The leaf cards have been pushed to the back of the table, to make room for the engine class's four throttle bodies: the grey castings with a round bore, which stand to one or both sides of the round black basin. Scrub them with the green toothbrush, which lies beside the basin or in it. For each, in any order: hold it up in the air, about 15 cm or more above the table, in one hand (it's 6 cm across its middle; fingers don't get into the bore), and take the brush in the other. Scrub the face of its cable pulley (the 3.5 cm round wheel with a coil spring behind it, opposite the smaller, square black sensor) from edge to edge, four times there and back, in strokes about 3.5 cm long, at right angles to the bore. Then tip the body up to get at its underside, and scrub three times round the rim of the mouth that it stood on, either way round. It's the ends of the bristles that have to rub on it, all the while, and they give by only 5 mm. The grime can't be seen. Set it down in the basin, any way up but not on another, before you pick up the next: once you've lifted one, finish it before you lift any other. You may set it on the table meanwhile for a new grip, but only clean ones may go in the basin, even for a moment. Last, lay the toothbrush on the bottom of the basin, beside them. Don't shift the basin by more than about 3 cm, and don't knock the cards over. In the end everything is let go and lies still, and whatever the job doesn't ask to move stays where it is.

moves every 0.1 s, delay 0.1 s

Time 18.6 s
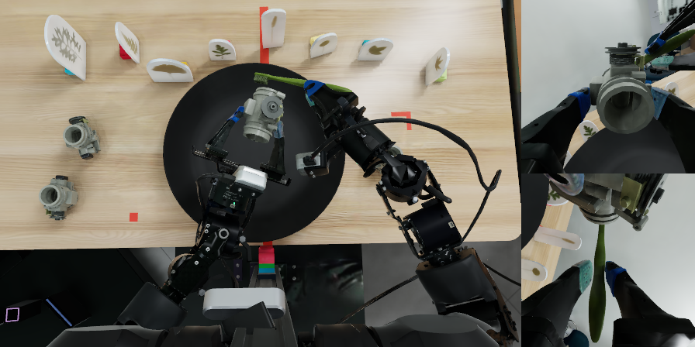C583 R515650305439524575476404512013e571639217 L498652294534481592591530472059e449648205

L500501498
hold
hold
hold
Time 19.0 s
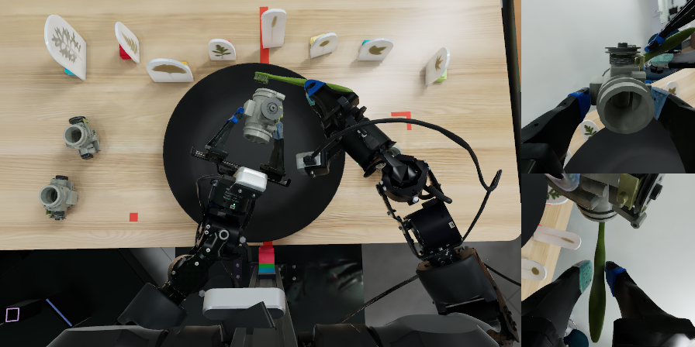C583 R516650305439524576476404512013e571639216 L498652294534481592591531473059e449648205

hold
R497500494
R495500487
R494502485
R496501488
R498500494
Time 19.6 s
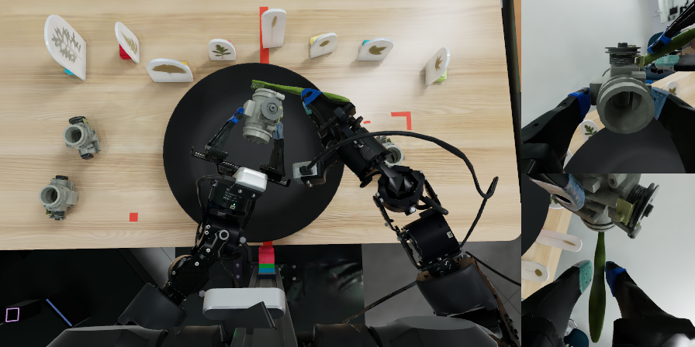C583 R514650301439524576477403512013e571639213 L498652294534481592591531473059e449648205

R499501498
hold
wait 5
R500492500
R500484500
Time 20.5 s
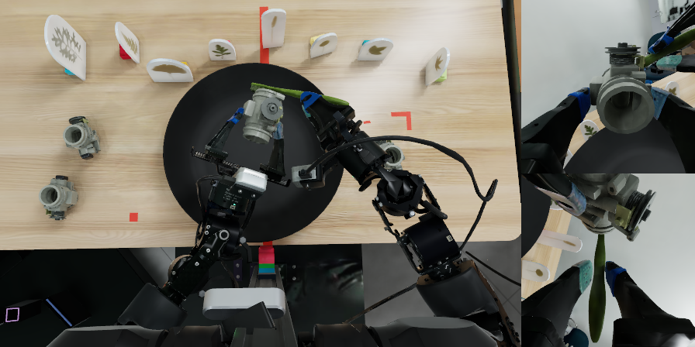C583 R514649300440524576476404512013e572638212 L498652294534481592591531473059e449648205

R506481497
R511483495
R516493494
R518501494
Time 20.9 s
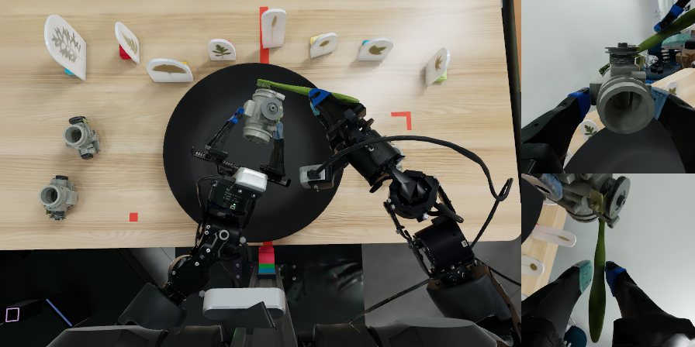C583 R518643299440524576476403511013e574636211 L498652294534481592591531473059e449648205

R515509494
R513515495
R505520496
R500522498
